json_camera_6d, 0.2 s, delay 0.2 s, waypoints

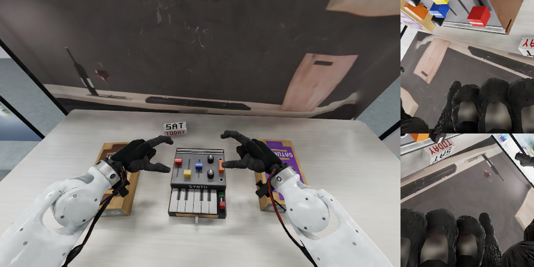R 76 62 499, -99 4 14, -6 78 -62, 77, tips -33 -95 188, -30 -191 189, -4 -125 121, 9 -128 111, 20 -126 100. L -109 78 516, 92 23 31, -1 -78 62, 75, tips -23 96 192, -22 190 191, 1 124 124, 13 124 111, 23 124 101. Camera 613, -1 -67 -74
{"right": {"position": [0.076, 0.062, 0.499], "rotation": [0.135, 0.624, 0.770, -0.060, 0.781, -0.622], "gripper": 0.077, "thumb": [-0.033, -0.095, 0.188], "index": [-0.030, -0.191, 0.189], "middle": [-0.004, -0.125, 0.121], "ring": [0.009, -0.128, 0.111], "little": [0.020, -0.126, 0.100]}, "left": {"position": [-0.109, 0.078, 0.516], "rotation": [-0.383, 0.580, 0.719, -0.012, -0.782, 0.624], "gripper": 0.075, "thumb": [-0.023, 0.096, 0.192], "index": [-0.022, 0.190, 0.191], "middle": [0.001, 0.124, 0.124], "ring": [0.013, 0.124, 0.111], "little": [0.023, 0.124, 0.101]}}

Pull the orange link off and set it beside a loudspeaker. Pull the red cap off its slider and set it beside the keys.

{"right": {"position": [0.078, 0.082, 0.541], "rotation": [0.362, 0.617, 0.699, -0.048, 0.761, -0.647], "gripper": 0.067, "thumb": [-0.027, -0.100, 0.189], "index": [-0.025, -0.186, 0.189], "middle": [-0.004, -0.125, 0.121], "ring": [0.009, -0.128, 0.111], "little": [0.020, -0.126, 0.100]}, "left": {"position": [-0.098, 0.077, 0.535], "rotation": [-0.557, 0.517, 0.650, 0.017, -0.775, 0.632], "gripper": 0.063, "thumb": [-0.016, 0.103, 0.192], "index": [-0.016, 0.184, 0.190], "middle": [0.001, 0.124, 0.124], "ring": [0.013, 0.124, 0.111], "little": [0.023, 0.124, 0.101]}}
